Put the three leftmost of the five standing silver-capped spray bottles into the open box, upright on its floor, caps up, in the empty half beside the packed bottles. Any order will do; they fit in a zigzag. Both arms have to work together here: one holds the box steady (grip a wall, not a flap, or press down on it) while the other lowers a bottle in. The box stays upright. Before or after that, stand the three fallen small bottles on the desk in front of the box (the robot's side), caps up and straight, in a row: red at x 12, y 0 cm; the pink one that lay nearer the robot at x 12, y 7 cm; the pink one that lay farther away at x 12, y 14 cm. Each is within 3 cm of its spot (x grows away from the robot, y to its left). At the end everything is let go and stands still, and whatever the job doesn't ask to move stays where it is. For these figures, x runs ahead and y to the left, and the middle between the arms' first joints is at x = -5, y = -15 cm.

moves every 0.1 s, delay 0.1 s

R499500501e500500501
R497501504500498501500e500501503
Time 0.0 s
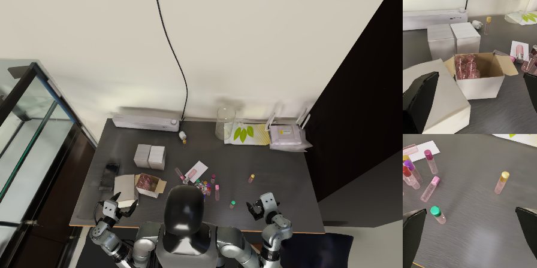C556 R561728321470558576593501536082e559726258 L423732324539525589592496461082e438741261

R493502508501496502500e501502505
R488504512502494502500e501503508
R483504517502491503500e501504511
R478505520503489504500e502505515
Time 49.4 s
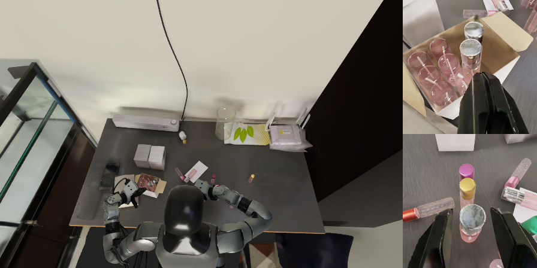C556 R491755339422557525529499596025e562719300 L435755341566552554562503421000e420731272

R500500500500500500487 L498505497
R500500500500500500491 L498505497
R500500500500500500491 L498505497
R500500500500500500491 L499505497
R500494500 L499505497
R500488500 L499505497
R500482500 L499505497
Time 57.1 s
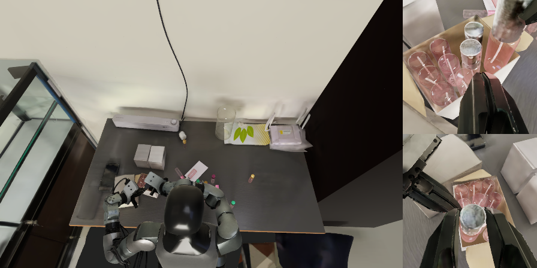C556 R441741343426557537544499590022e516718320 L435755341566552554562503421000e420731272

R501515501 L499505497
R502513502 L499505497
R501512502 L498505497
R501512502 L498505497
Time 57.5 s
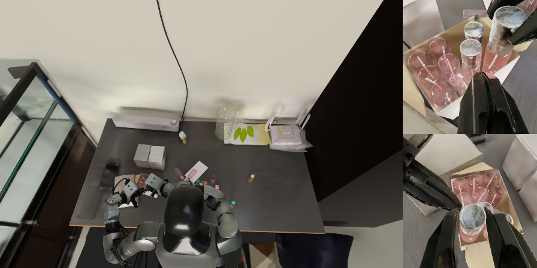C556 R441745343426557537544499590022e517720319 L435755341566552554562503421000e420731272

R502512502 L499505497
R502511501 L499505497
R501510501 L499505497
R501509501 L499505497
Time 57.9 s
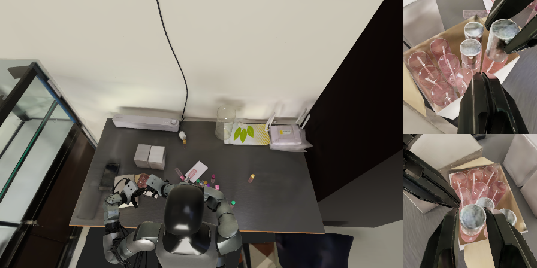C556 R441748343426557537544499590022e517721319 L435756341566552554562503421000e420731272

R501508501 L498505497
R501508500 L499505497
R501508500 L499505497
R501507500 L499505497
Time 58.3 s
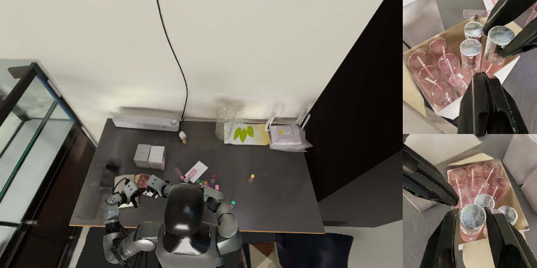C556 R441750343427557537544499590022e517722318 L435756341566552554562503421000e420731272

R501507500 L498505497
R500507500 L498505497
R501508500 L499505497
R500507499 L499505497
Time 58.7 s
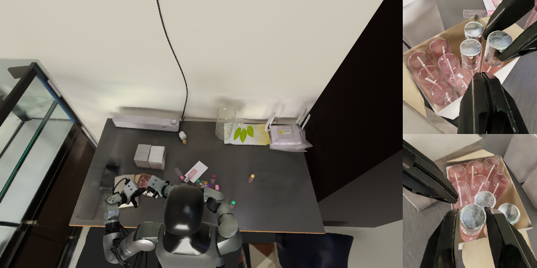C556 R441751344427557538545498589022e518723318 L435756341566552554562503421000e420731272

R500507499 L499505497
R500507500 L499505497
R500507499 L499505497
R500506499 L498505497
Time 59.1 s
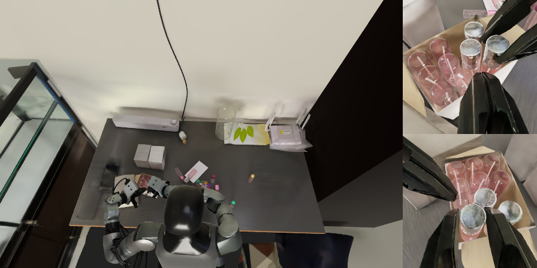C556 R441753344427557538545498589022e518723317 L435756341566552554562503421000e420731272

R500505498 L498505497
R500503498 L498505497
R500503498 L499505497
R500502498 L499505497
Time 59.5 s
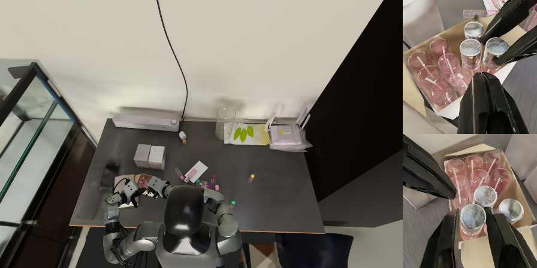C556 R441754344427557538545498589022e518723317 L435756341566552554562503421000e420731272

R500502499 L499505497
L499505497
L499505497
L499505497
